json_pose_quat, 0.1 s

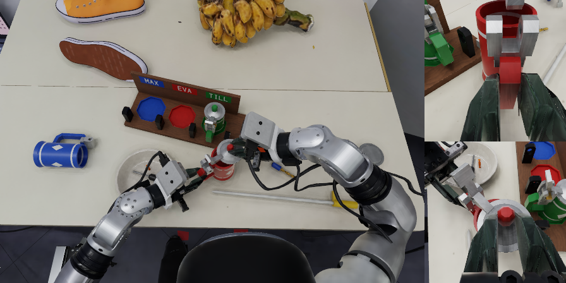R 288 -26 150, 24 77 -60, 95 -30 -1, 15. L 256 44 78, 46 -82 -33, -87 -49 0, 14. Camera 79 30 678, 39 -2 -92, -5 -100 0
{"right": {"position": [0.288, -0.026, 0.150], "rotation": [0.268, -0.723, -0.526, -0.359], "gripper": 0.015}, "left": {"position": [0.256, 0.044, 0.078], "rotation": [0.292, 0.705, -0.412, 0.498], "gripper": 0.014}}

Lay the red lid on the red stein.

{"right": {"position": [0.289, -0.026, 0.149], "rotation": [0.271, -0.723, -0.523, -0.360], "gripper": 0.000}, "left": {"position": [0.256, 0.044, 0.079], "rotation": [0.293, 0.705, -0.412, 0.497], "gripper": 0.000}}
